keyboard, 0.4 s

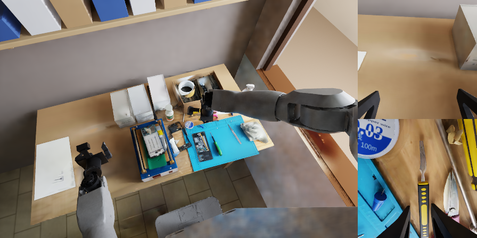R 140 902 455, 0 100 -1, 12 1 99, 24. L -404 794 255, -34 44 83, 92 0 39, 89. Base. Head -18 62. Camera 915, -1 89 45, 100 1 0

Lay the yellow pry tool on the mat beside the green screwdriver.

R> f2 s2 x11
